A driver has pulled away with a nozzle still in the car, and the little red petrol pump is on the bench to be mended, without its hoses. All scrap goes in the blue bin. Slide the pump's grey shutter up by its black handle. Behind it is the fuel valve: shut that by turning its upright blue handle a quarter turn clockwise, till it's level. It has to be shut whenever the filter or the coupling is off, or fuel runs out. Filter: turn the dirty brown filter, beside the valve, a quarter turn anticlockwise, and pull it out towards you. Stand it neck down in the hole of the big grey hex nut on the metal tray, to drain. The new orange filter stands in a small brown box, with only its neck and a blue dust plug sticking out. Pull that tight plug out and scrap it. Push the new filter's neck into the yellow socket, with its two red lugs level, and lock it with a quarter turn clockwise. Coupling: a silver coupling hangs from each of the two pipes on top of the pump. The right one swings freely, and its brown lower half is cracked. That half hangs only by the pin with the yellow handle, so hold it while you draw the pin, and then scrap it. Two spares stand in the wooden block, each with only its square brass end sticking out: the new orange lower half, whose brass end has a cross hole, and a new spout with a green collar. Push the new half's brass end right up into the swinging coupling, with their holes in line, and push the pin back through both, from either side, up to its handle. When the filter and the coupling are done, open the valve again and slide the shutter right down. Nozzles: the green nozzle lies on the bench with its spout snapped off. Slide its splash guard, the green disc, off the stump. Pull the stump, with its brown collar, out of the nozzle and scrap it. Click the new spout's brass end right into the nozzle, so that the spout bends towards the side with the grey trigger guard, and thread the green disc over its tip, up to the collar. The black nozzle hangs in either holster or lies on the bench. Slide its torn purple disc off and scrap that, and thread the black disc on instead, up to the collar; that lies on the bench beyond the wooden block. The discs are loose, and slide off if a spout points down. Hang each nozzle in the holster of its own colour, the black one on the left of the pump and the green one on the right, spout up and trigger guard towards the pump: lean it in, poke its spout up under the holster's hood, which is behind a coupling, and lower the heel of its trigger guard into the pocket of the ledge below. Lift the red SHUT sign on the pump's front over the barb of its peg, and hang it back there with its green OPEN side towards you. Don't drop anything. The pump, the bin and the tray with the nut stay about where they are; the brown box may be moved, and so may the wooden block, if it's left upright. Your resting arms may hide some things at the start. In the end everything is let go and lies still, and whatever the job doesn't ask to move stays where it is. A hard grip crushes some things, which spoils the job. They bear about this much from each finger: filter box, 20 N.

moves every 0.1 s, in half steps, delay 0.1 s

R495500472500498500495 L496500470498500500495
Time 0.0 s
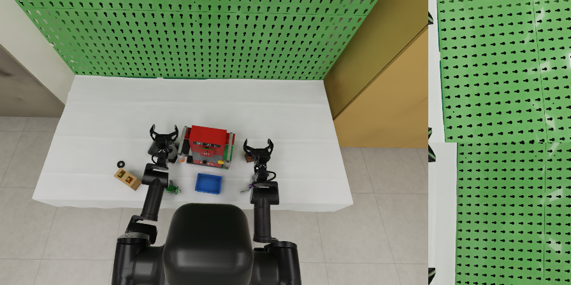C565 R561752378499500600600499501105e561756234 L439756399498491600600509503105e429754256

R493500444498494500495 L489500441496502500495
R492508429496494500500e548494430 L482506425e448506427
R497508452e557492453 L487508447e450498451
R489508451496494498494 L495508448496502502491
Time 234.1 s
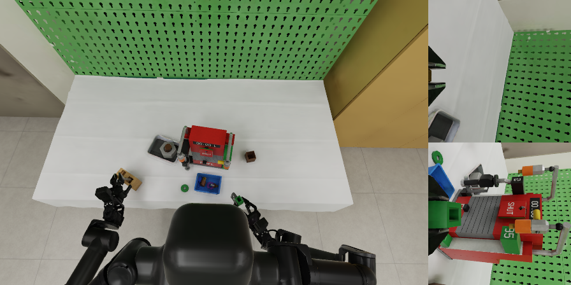C565 R534761298448517584585500552028e627706228 L386767327481529594597489523016e389716196

L496542500503498486490
L498524500502498492490
L498508500e510512499
hold
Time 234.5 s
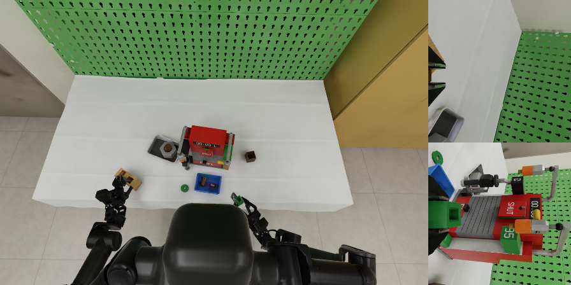C565 R534761298448517584585500552028e627706228 L386772327482528594596483523016e391720197

hold
L498502500500500500516
L498502500500500500516
L498502500500500500514
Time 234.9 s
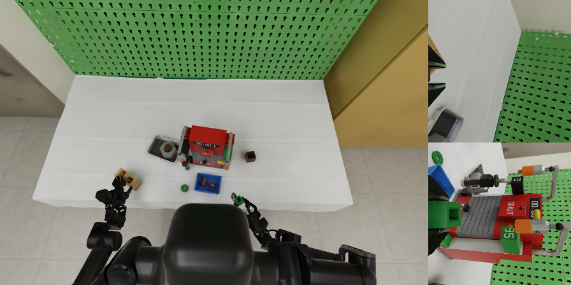C565 R534761298448517584585500552028e627706228 L386772327482528594596482523027e391720196

L500500500500500500505
hold
hold
hold
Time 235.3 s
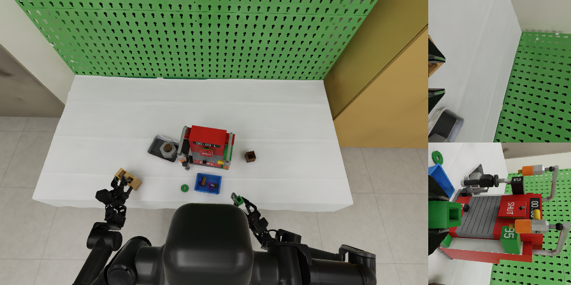C565 R534761298448517584585500552028e627706228 L386772327482528594596482523031e393722197

hold
L502518502510498503506
L504532504518496505506
L510544503516496501500
L508524504510498501500
L504518504508498500500
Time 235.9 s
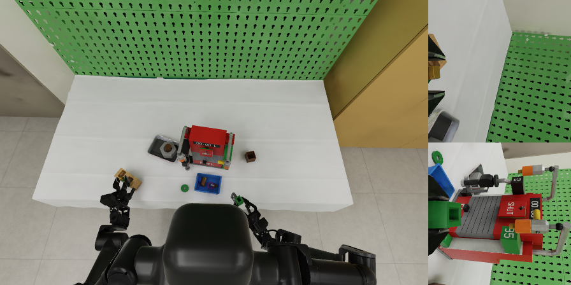C565 R534761298448517584585500552028e627706228 L387778327480518596596483523036e398730198

L504516504510498503500
L504522500508498500500
L506516502508498500500
L504516502508498500500
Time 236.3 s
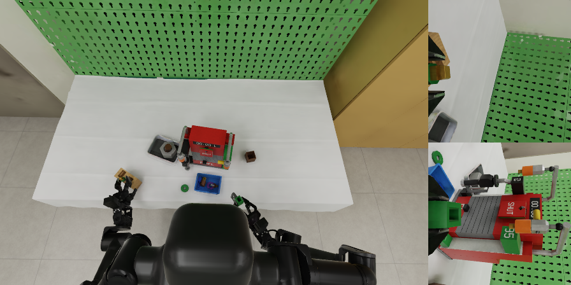C565 R534761298448517584585500552028e627706228 L387781328478511597596484524036e403735200

L506516502508498500500
L504516502508498500500
L504510502
L502506502
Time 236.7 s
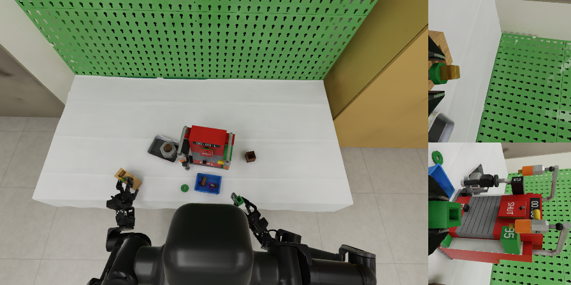C565 R534761298448517584585500552028e627706228 L387784328477506597596483524036e407739202

hold
hold
hold
hold
hold
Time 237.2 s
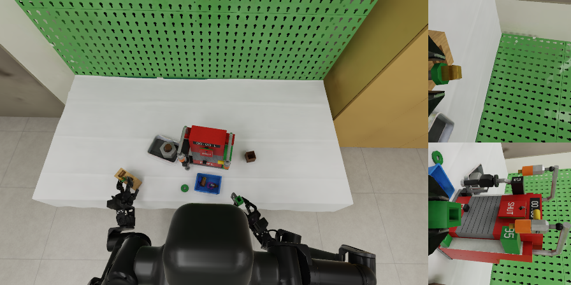C565 R534761298448517584585500552028e627706228 L387784328477506597596483524036e407739202

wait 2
L504500498
L506500496
L504500498500500500463
L502500498500500500463
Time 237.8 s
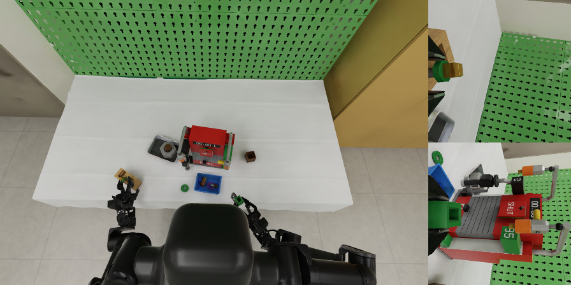C565 R534761298448517584585500552028e627706228 L388784328477506597596483523024e407739202

L502500498500500500476
L500502498498500500490
L500502498498500500489
L500502500500500500489
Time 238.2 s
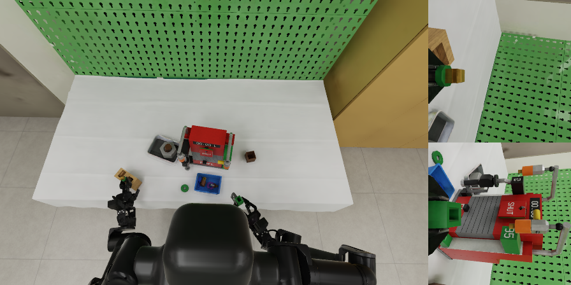C565 R534761298448517584585500552028e627706228 L389784328477506597596483523011e407739202

hold
hold
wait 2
R493504510492496492490 L500470500
R485508517487492485490 L500440500
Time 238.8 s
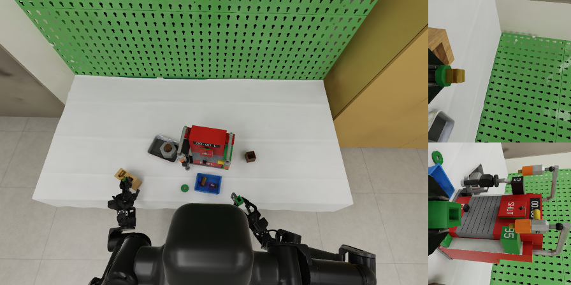C565 R534763298448521583585499553028e628705228 L389783328477507597595482524011e406738201

R481500525489490485490 L500418500
R487498517494492492490 L500444498
R483498523491490487490 L504462498502502504490
R474510531481484479490 L506466498
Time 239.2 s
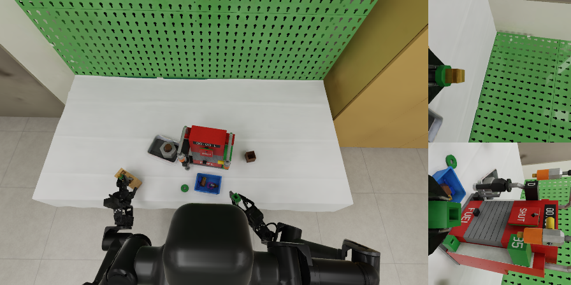C565 R531765301445535576580496559028e629703232 L389772327477507597596483524011e403733198

R468498542481482477490 L528468501505502518490
R470498544481482475490 L548478501506504532490
R466494544483482477490 L560490501508504532490
R466492546485482479490 L560490501508504534490
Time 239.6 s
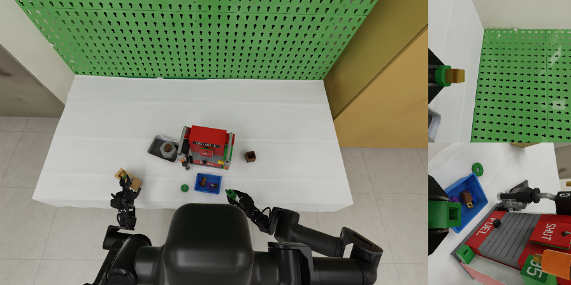C565 R525769307445558560571494570028e627706239 L397767327479499598598502521011e403733197

R466494546483482479490 L562490501508504534490
R465494548483484479490 L562490501508504534490
R465494550483482479490 L562490501508504534490
R463494550483482477490 L562490501508504534490
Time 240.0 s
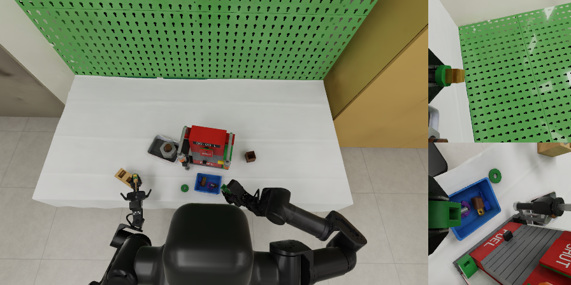C565 R519771313450576542559495580028e620716252 L410766327484488598594528519011e407737198

R476490537493490488490 L562490501508504534490
R485486521 L562490501508504534490
R498498504 L562490501508504534490
L564488501508504534490
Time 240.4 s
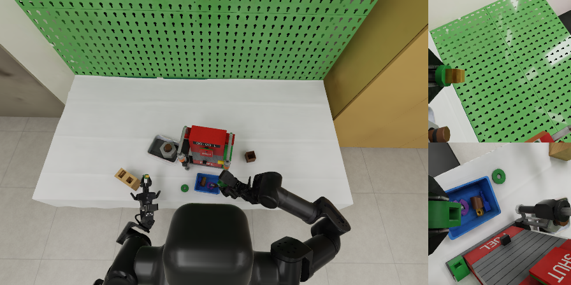C565 R516770318453580537556495583028e613720263 L423765327491480597583552519011e409739199

L564486501508504534490
L564486501508506534490
L564486501508506534490
L564486501508504534490e522512501
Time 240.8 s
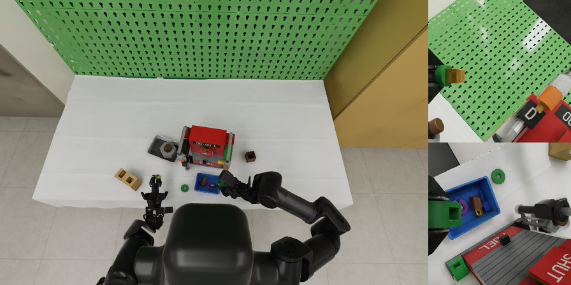C565 R516770318452580537556495583028e613720263 L436763327501474596566572519011e412741200

L564486501508504534490e524512499
L562486501508504534490
L564486501508504534490
L566486499508504534490
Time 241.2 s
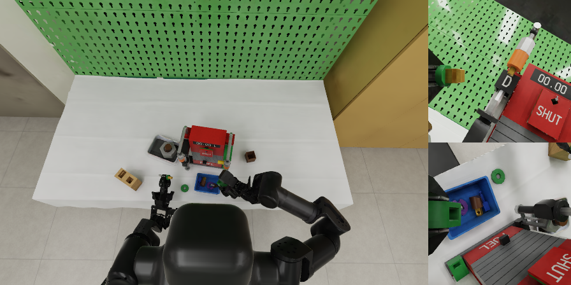C565 R516770318452580537556495583028e613720263 L451761327513470595541588522011e415743200

L566486499508506532490
L564486501508506534490
L564488501508504534490
L564486499508504534490
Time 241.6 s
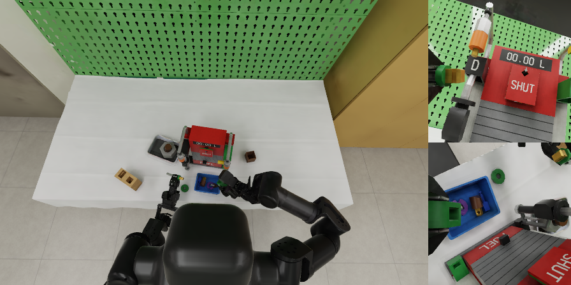C565 R516770318452580537556495583028e613720263 L462760326523470593520595525011e418744201

L566486499508504534490
L564486501508504534490
L564488501508506534490e499510518
L564486501508506534490e497510520
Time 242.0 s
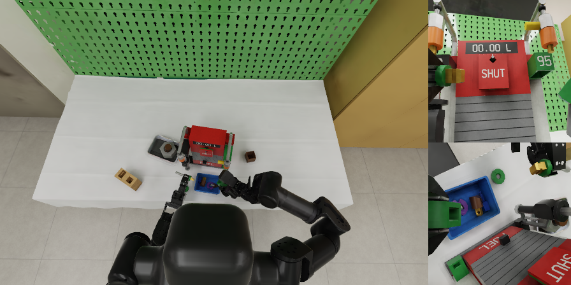C565 R516770318452580537556495583028e613720263 L477759326535474590491595531011e420746204

L566486499508506534490
L564486499508504534490
L562486501508504534490
L564484501508504534490
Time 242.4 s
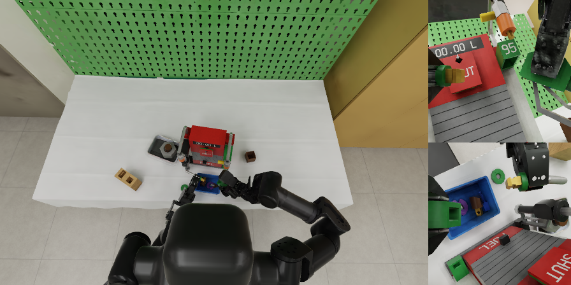C565 R516770318452580537556495583028e613720263 L489758326544480588469588535011e420748207

L558486501508504530490
L550488499507506524490e495508526
L540490500505504520490e491506526
L524490501503502512490
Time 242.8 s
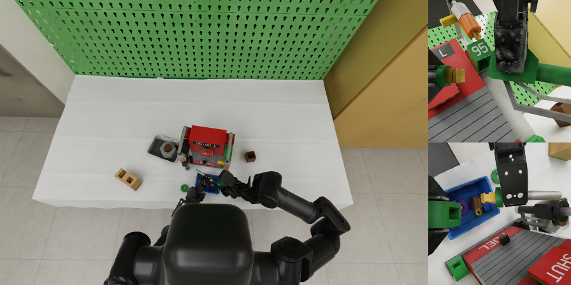C565 R516770318452580537556495583028e613720263 L499757326549486586453579540011e421750210

L520490501503502510490
L522494499503502512490
L520494499503502510490
L518494499502502508490
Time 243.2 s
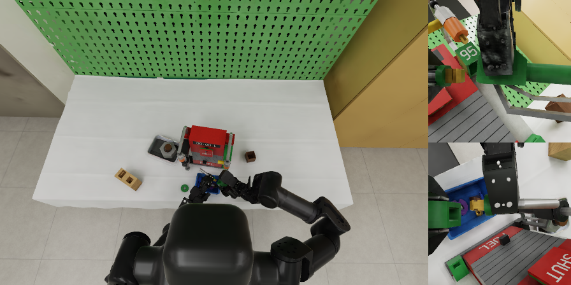C565 R516770318452580537556495583028e613720263 L503756326551488585447574542011e421750212

L516492501502502508490
L516492501504502508490
L516494501504502508490
L514496501502502506490
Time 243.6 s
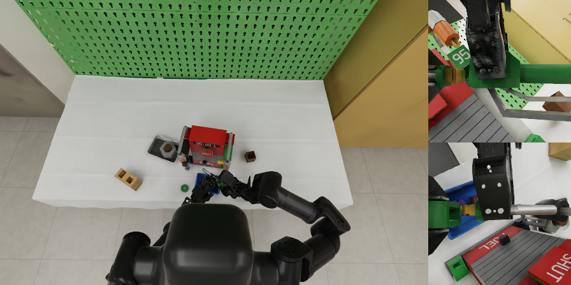C565 R516770318452580537556495583028e613720263 L506756326552490585443570543011e421751213

L508494500
L502494500
L502496500
hold
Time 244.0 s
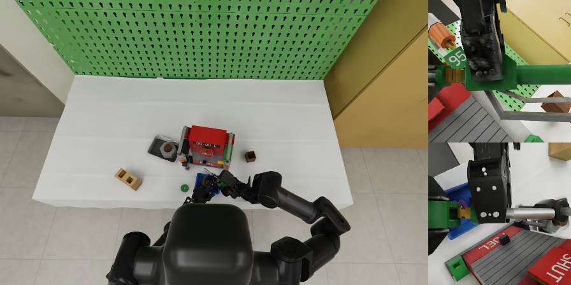C565 R516770318452580537556495583028e613720263 L506756326553491584443569544011e421751214

Le494500508
Le494500508
hold
hold
hold
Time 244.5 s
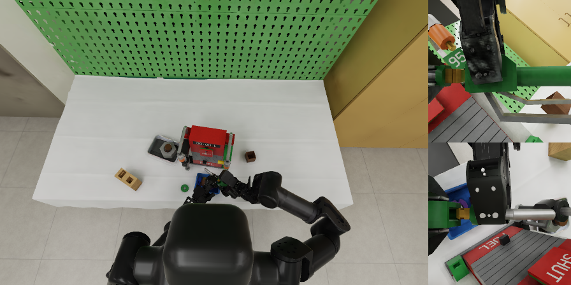C565 R516770318452580537556495583028e613720263 L507755326553491584443569544011e421751215

L502504500
L504508498500498500490
L506510498
L508508496
L508508496
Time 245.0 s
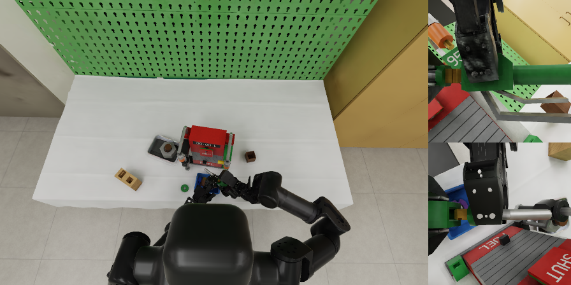C565 R516770318452580537556495583028e613720263 L507756326552491585442569543011e422751214

L508508494
L508510494
L508512494e500502506
L510512495e498502508
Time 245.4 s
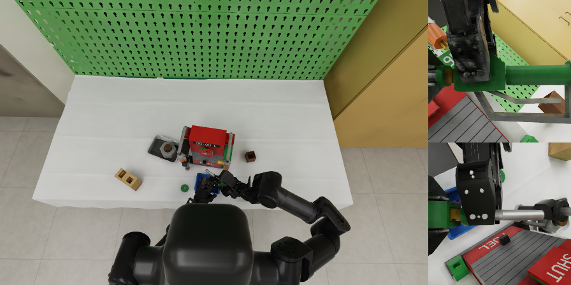C565 R516770318452580537556495583028e613720263 L509758325552490585442569543011e423752214

L510512495
L508512494
L510512495
L512512493
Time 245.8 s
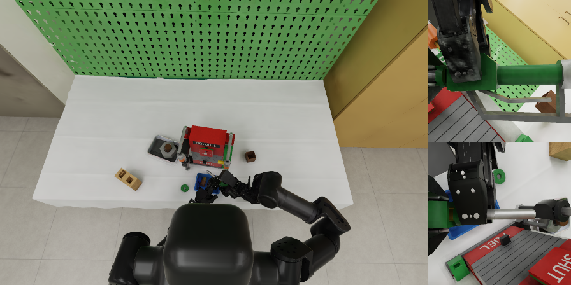C565 R516770318453580537556495583028e613720263 L510760324552490585442569543011e423752215

L512512493
L508508494
L506508494e496500508
L506506494e494500508
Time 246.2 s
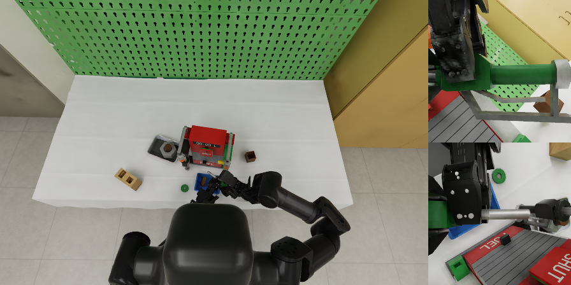C565 R516770318453580537556495583028e613720263 L511760324551490585442569543011e424752215

L508506494
L506508496
L506508496
L506508494
L506508494
L506506494
L506506494498502500519
L506508494498502500519
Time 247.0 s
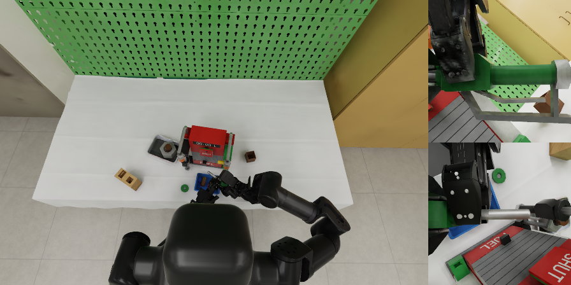C565 R516770318453580537556495583028e613720263 L511760324551490585442569543013e424752216

L504506496498502500515
L502506498498500502505
L502506498
L502506498
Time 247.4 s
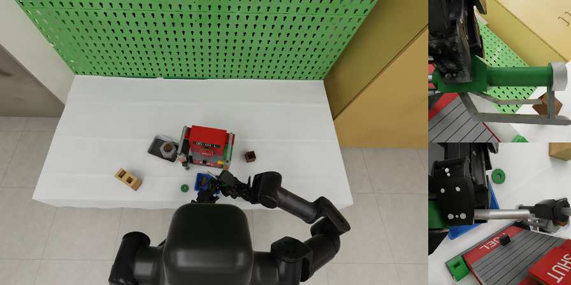C565 R516770318453580537556495583028e613720263 L511760323552490585442569543028e423752215

L502504498
L485510473496500500500
L467514450494500500500
L470514456494500500500
L469514478482496497500
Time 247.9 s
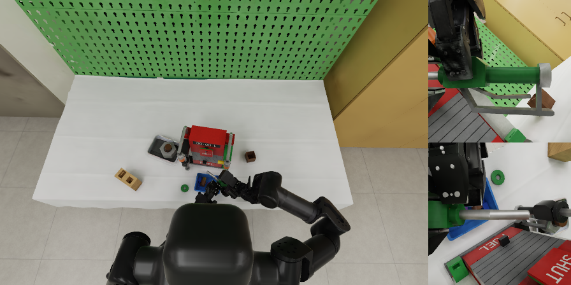C565 R516770318452580537555495583028e613720263 L508763316552493585442571541029e419749211

L462518492468494496500
L460518496464494496500
L462516498464492496500
L462516500464492496505
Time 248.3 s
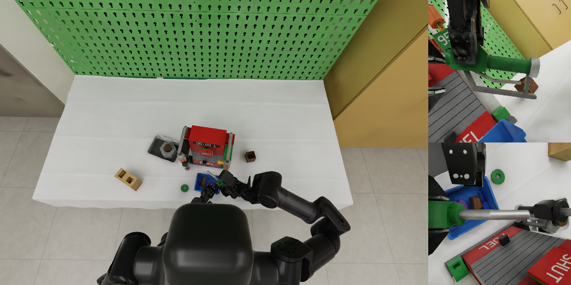C565 R516770318452580537556495583028e613720263 L501769315549515586443581518029e413746208

L462516500466492496506
L462514502466492496506
L464516502464494496500
L462514504466494496500
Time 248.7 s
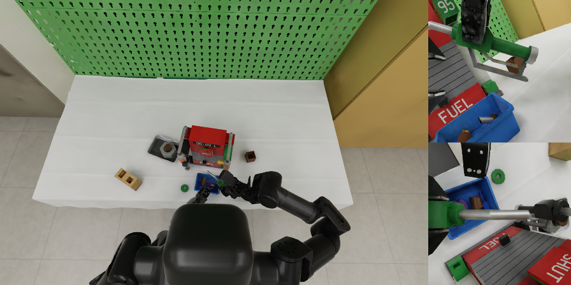C565 R516770318452580537556495583028e613720263 L495775313546538580446584491035e408743208

L462514506468492498500
L462514506466492498500
L464514506466492496500
L462512508468492496505
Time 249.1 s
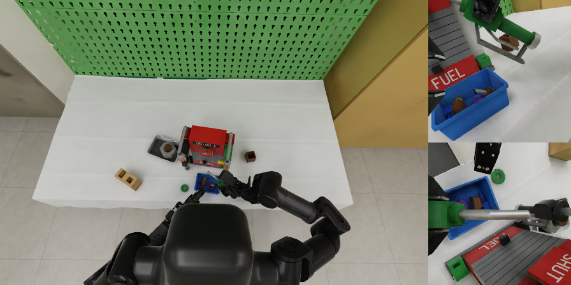C565 R516770318452580537556495583028e613720263 L488781312544559568449579465035e405742211

L462514508468492496505
L461514510466492498505
L461514510466492498500
L461514512468492496500
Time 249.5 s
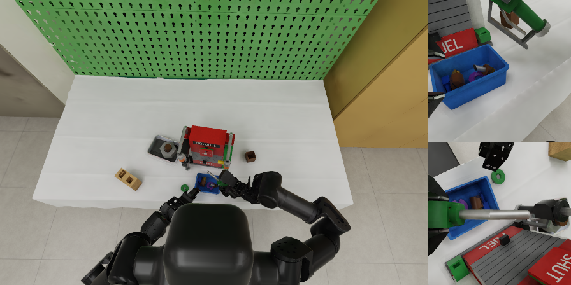C565 R516770318452580537556495583028e613720263 L482785311543574551453567442041e403743215

L461516510466492498500
L461518514466492498500
L461516520468490496500
L459516526466490498507
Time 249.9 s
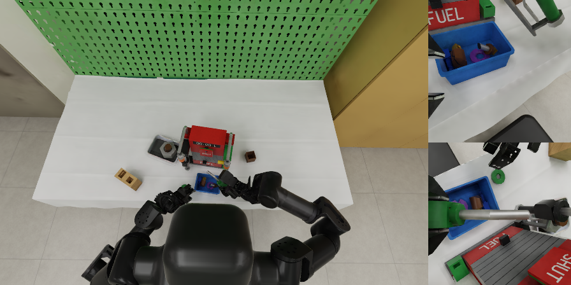C565 R516770318452580537556495583028e613720263 L476791310544585530457549424041e403744222

L462516530466492498507
L464514538468490496509
L464516540466490496506
L466514542468490496508
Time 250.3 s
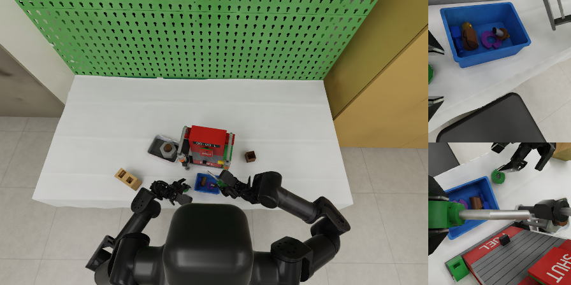C565 R516770318452580537556495583028e613720263 L469796313545589507462527412051e404746232

L472510543474492497506
L478506537480494499500
L489502523490496499500
L493500518492496498505
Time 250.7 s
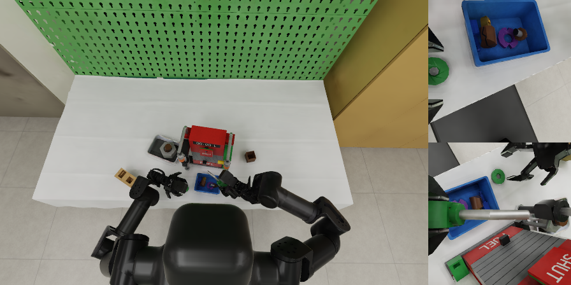C565 R516770318452580537556495583028e613720263 L465798319546589495465513407056e405747242

L491504514488496497505e490490530
L491504518488496499500e488488533
L485504517490498501500
L489502515490498499500
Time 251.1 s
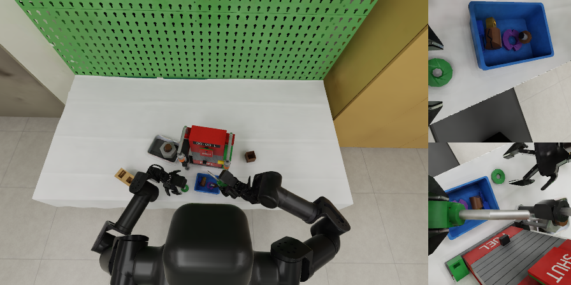C565 R516770318452580537556495583028e613720263 L463800320547587488466505406060e404746247

L489502515492496500500
L493500514494496500500
L497498510e489490517
L502496506e487490511
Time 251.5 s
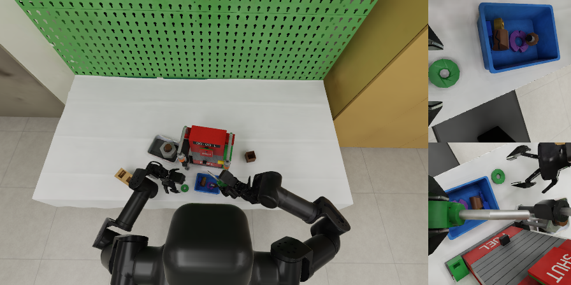C565 R516770318452580537556495583028e613720263 L462801322548586484468500405060e405746250

L496496506
L498496504
L498496504
L500496504
hold
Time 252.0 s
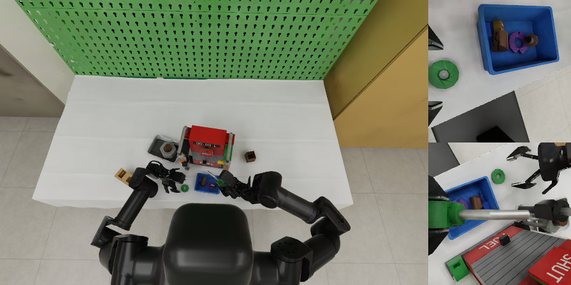C565 R516770318452580537556495583028e613720263 L462800322547587484468500405060e404745251

hold
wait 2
L512526497
L524550491
L529550485
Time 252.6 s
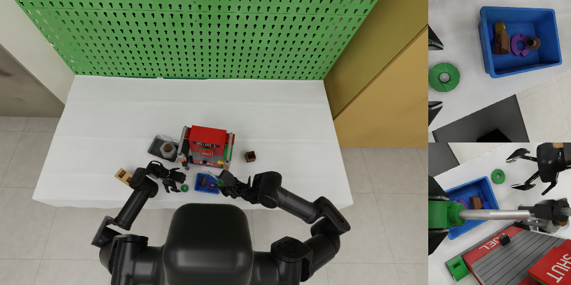C565 R516770318452580537556495583028e613720263 L463805322547587486469501405060e404745251

L521534489
L514524493
L510514495
L506506496
